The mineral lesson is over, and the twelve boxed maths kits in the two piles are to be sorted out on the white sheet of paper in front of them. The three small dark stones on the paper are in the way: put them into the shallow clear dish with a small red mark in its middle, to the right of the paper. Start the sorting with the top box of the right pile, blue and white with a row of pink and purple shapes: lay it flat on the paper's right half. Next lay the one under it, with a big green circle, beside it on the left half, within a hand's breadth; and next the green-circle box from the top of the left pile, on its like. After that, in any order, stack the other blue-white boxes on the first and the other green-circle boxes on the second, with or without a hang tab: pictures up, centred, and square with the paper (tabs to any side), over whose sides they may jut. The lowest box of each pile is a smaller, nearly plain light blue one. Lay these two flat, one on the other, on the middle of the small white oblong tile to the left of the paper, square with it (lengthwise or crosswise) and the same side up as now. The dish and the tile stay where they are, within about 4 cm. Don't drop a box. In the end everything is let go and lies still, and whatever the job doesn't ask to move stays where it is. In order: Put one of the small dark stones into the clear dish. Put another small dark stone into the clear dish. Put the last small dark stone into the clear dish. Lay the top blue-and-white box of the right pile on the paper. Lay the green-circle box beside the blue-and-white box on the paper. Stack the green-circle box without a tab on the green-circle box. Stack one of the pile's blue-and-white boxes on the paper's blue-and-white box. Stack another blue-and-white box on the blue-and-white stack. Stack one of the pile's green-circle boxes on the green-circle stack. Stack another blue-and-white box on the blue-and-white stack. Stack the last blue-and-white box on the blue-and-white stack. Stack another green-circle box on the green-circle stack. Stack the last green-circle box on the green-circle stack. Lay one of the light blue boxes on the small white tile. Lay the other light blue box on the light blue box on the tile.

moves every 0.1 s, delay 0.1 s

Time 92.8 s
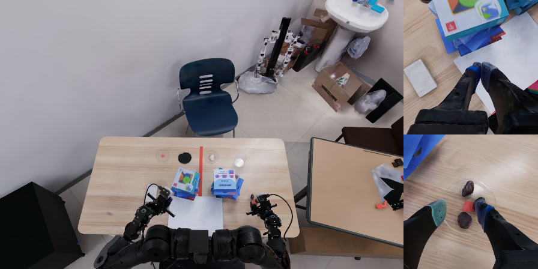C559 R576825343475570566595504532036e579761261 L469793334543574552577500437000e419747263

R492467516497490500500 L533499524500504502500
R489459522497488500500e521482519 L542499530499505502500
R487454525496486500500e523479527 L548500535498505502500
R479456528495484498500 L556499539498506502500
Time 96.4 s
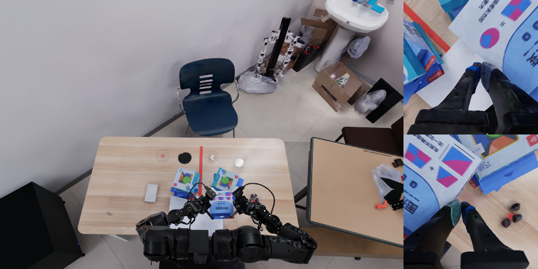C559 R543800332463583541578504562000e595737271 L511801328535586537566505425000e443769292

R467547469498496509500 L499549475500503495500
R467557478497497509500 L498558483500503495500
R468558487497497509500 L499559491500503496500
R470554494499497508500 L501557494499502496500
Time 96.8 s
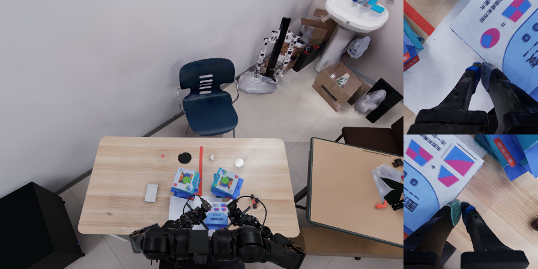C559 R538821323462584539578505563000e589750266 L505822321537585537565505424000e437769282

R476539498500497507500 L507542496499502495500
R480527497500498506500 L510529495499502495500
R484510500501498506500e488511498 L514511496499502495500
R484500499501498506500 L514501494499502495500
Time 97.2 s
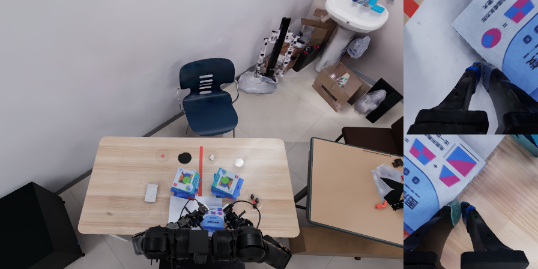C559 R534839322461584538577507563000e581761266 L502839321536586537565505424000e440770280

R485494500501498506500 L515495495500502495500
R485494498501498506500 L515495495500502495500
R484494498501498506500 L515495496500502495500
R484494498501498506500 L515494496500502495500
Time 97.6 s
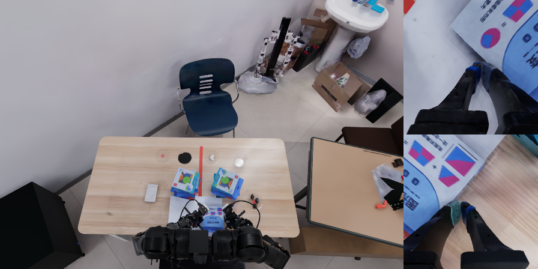C559 R535839323461583539577507563000e580762266 L503839321536586537565505424000e440771280

R484494498501498506500 L515494496500502495500
R484494498501498506500 L514494496500502495500
R484496496501498506500 L515497494500503495500
R485499493501498506500 L515499492500503495500
R490502494500498505500 L510502493500502495500
R495505496500498505500 L505504496500502495500
R501503498500498505500 L497504497499502496500
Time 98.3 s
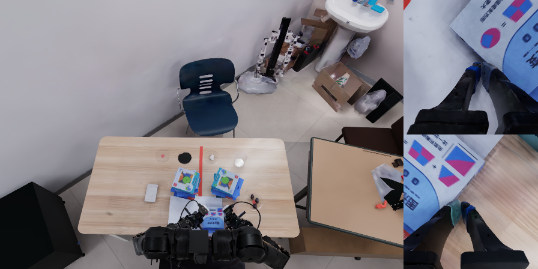C559 R535840322459582540577508564000e580761265 L503841321539584537564504424000e440770279

R507502497499498503500 L491502497498501497500
R509489497 L489489497
R509476498 L489477498
R510465505502500501500 L502466509499501498500
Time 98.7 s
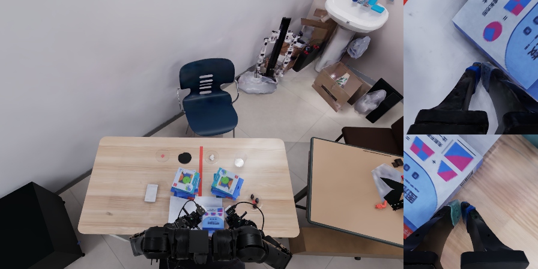C559 R537836321456581538575511565000e583758266 L501837319542584535563501422000e437769280

R513462509503501501500 L511462518497502498500
R519455516504501500500 L518452533496503497500
R519449519504500500500 L521445541495503496500
R516448525505500500500 L520443549496503496500e518501538
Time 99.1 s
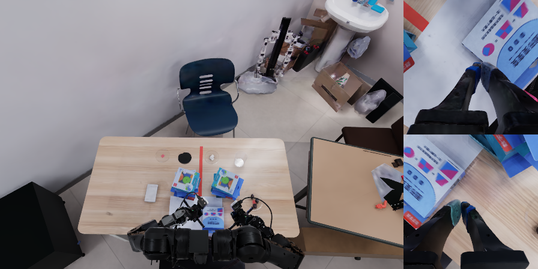C559 R545819327456579542577509564000e591747266 L505821328544586524560492420000e437767288

R511451528505500500500 L516445552496504497500e521497542
R509462534505501500500e505490508 L512458558496503497500
R508472539505501499500e498507507 L509469563496502498500
R509483540504501500500 L508482559495501500500
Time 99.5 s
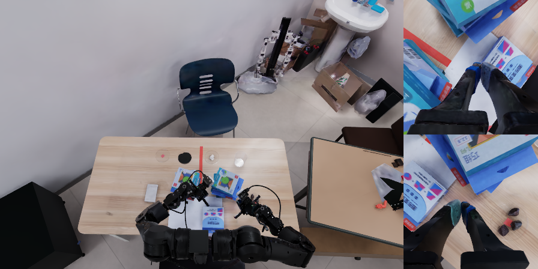C559 R549805337456577546577505564000e595740270 L511806345548586516555484418000e445765302

R511489540505501500500 L509488554496501500500
R512496534504502500500 L509495543496501500500
R509500527 L507497536496500500500
R508501520502501499500 L506499527497500500500
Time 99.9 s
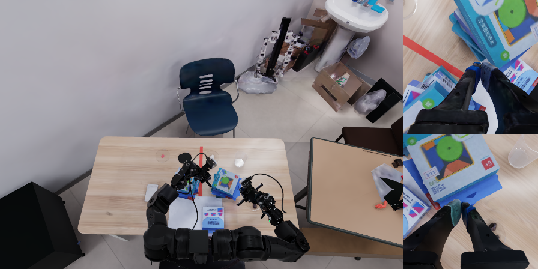C559 R553801351457574551578503563000e592746273 L514803363548587509552480417000e457758316

R506500516 L505499521
R503501508 L503499511
R501500503 L501499504
hold
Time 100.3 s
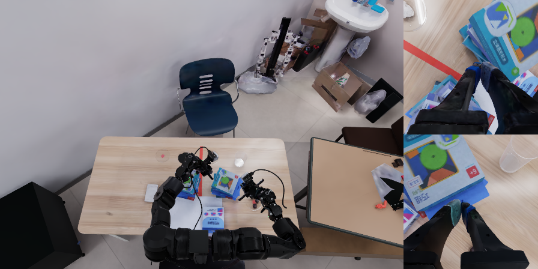C559 R555801356458574553579501562000e590749276 L516802370548587507553478418000e463753321

hold
hold
R499514499 L502513498
R498526498500501499500 L503526496499501500500
R495527498 L504528493
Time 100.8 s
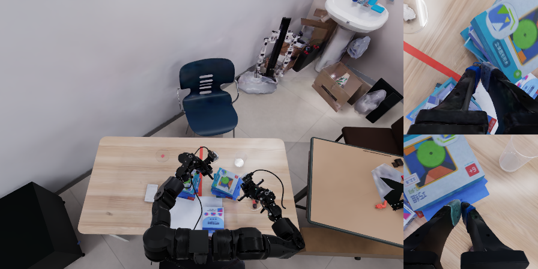C559 R554806356459575552578500562000e589751276 L517806371549587508552479417000e465754321

R494519501 L505523494
R491509506 L510512494
R488502508 L512505492
R485498509 L515501492
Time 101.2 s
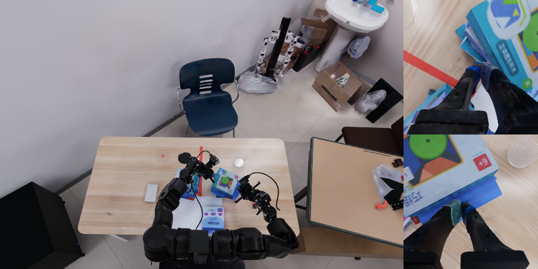C559 R551811357459575552579500561000e586756278 L520812368548588507552478418000e468754320

R483497508 L518499491e503499501
R484486505 L516489490e495498502
R483474502502498505500 L513477490499502497500
R477471493503495506500 L507476482500501495500
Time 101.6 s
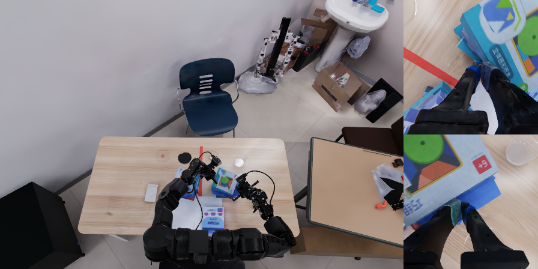C559 R551811357464579550580498560000e585757279 L520811367543590508556481419000e466754320

R472476485504494506500 L502481474500500494500
R463481472503492506500 L493488458498498494500
R458482465502491506500 L488488450497497494500
R453482460502490507500 L484487444498497493500
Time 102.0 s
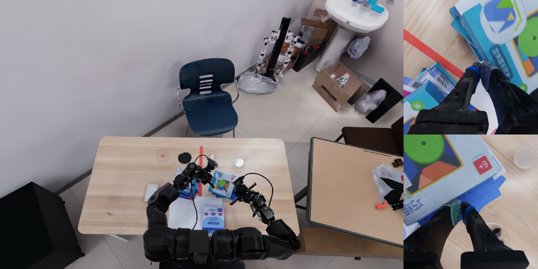C559 R545806350462578549578498563000e588753275 L514806359541590511560482422000e454758315

R451481457503489507500 L483487441498497493500
R447484453502488507500 L478490436497496494500
R443485450502487507500 L475492433497496494500
R439493452501488508500e485518484 L472500435497496493500
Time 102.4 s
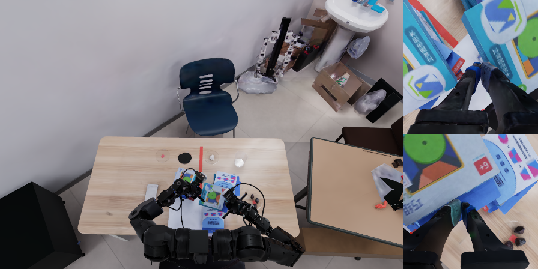C559 R531803334458579546570496571000e588752269 L500803340541590515568481429000e435760300

R438499455501488508500e478525484 L470506439496496493500
R435512468500488509500 L467521451495494494500
R434523479500487509500 L466532462496494494500
R435534495501487509500 L466543474495494493500
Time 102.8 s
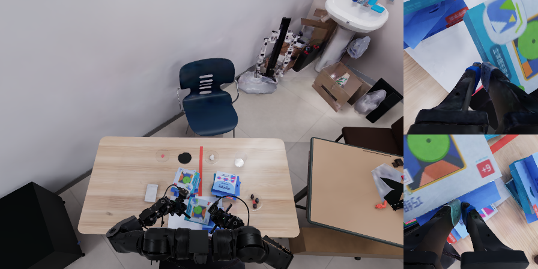C559 R510812319452580537558497581000e578762267 L478811323539590521576481438000e419751281

R437538505501488509500 L467548482494493493500
R445536513502490508500 L474546492496493493500
R451533515502491507500 L480543496496494493500
R465526511501494506500 L495535496497497494500
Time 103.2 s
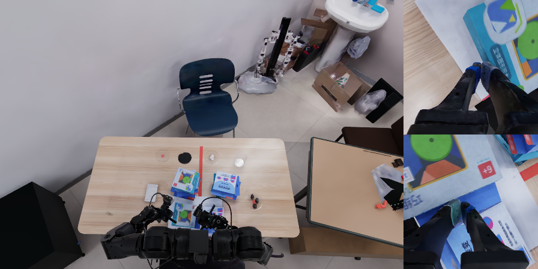C559 R495829321446578530548499588000e565771272 L463828321539590522582478447000e417748276

R475519506501497506500 L505528496498499494500
R483507502501498506500 L514513498500501494500
R484496500501498506500 L515502498500501494500
R485490500501498506500 L516496500501501494500
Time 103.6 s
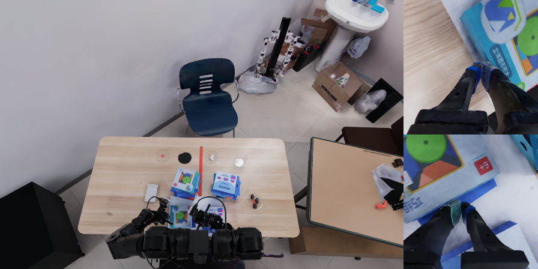C559 R491839324445578529546499589000e558774276 L459839320538590520583476450000e420753276

R484489500501498507500 L516496500500501494500
R484489499501498507500 L516496500500501494500
R485489499501498506500 L516496500500502494500
R485489499501499506500 L516496499501502495500
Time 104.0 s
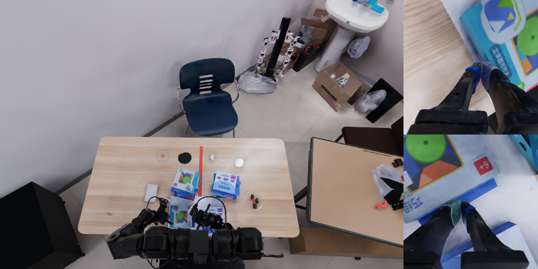C559 R491839324445578529545499589000e558774277 L459839320538590520583476450000e420754276

R484489499501499506500 L516496499501501495500
R484489499501498506500 L516496499500501495500
R484490498501498506500 L516496499500501494500
R484490498500498506500 L516496498500501494500
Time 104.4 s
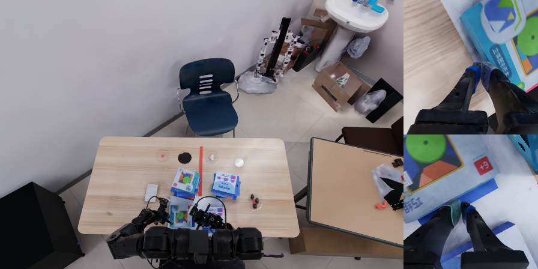C559 R491839324445578530546498589000e558774277 L459839320538590520583476450000e421754276

R485489498500498507500 L516496499500501494500
R485489499500498507500 L516495499501501494500
R485489499501499507500 L516496499501501494500
R485489499501499506500 L517495499501501494500
R485489499501499506500 L516495499500502494500
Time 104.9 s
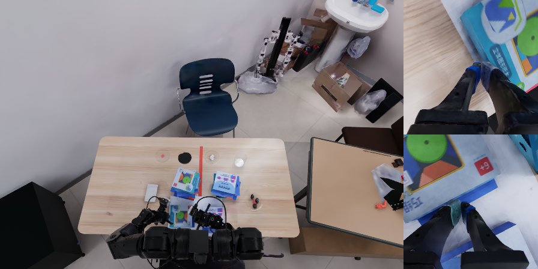C559 R491839324445578529546499589000e558774277 L459839321538590521583476450000e421754276

R484489499501498506500 L516496499500502494500
R484489499501498507500 L516496498500501495500
R484489498500498507500 L516496499500501495500
R485490498500498506500 L516496499500501494500
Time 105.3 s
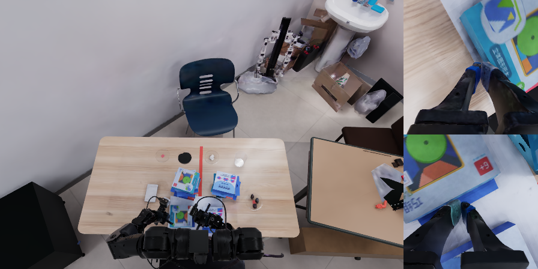C559 R491838324445578529545498589000e558774277 L459839321538590521583476450000e421754276

R485490499501499506500 L516496498500502494500
R485490499501499506500 L516496499500501494500
R485489499501499506500 L516495499501501494500
R485490499500499506500 L516496499501501494500
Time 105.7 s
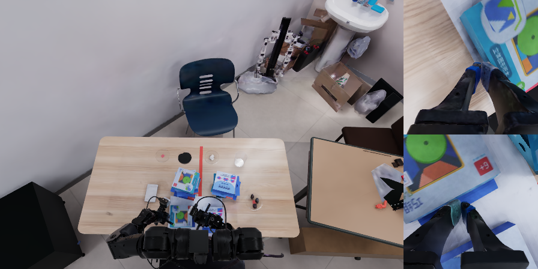C559 R491838324445578530546498589000e558774277 L459839320538590520583476450000e421754276

R484490498500498507500 L516495499501501494500
R484489498500498507500 L516496499500501495500
R484489499500498507500 L516496499500502495500
R484489499501499506500 L516495499500502494500
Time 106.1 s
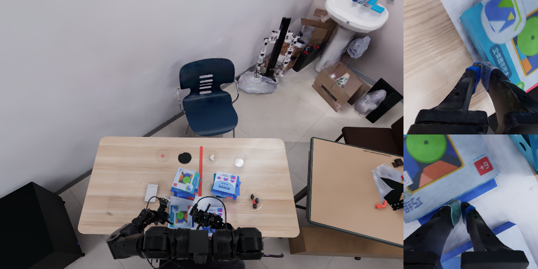C559 R491839324445578529545499589000e558774277 L459839320538590520583476450000e421754276

R485489499501499506500 L516495499501501494500
R484489499501499506500 L516496499501501494500
R484489498500498507500 L516495500501501494500
R484489498500498507500 L516495499500501495500
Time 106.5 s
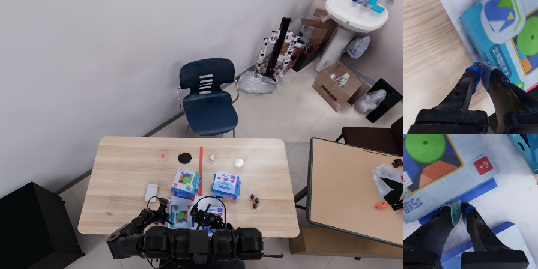C559 R491839324445578530546498589000e558774277 L459839320539590521583476450000e421754276

R484490495500501507500 L515498498500504495500
R483492492501504507500 L515501497501507494500
R488496493501502507500 L510504498501506494500
R493501493500499506500 L505505498500502495500
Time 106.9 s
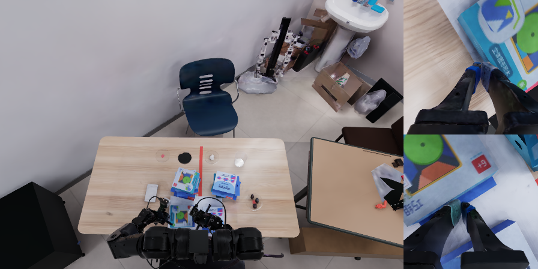C559 R491839324446577534550497587000e558774275 L459840320541589519580475446000e421754277

R501503494499498505500 L498503498499501496500
R508503494498498504500 L492501499499501497500
R510490495 L490488499
R509477497 L490476500
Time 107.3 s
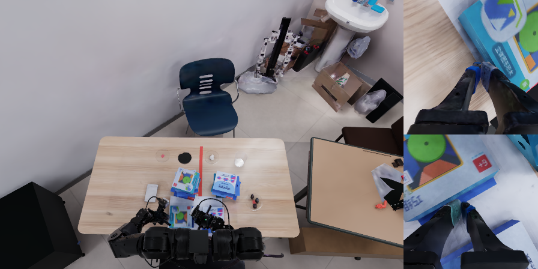C559 R492839323441574532547500588000e560774275 L458840320545587518578471445000e421754277

R500461504500503501500 L491462508500502501500
R495454508500505501500 L492456514500504501500
R493443515501507502500 L492444527501506502500
R494437519501509502500 L493437535501508502500
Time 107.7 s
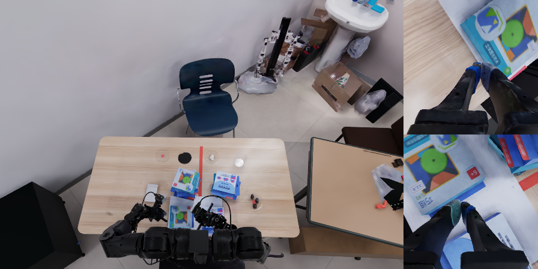C559 R492822325444576534552501585000e563772273 L454823323545588513576470443000e416745279

R498441529502509502500e491504505 L498441546503508501500
R501449536502508502500e487505513 L501450552503507501500
R509463548502508502500 L509464563502507501500
R513473555501508502500 L515473572502507501500
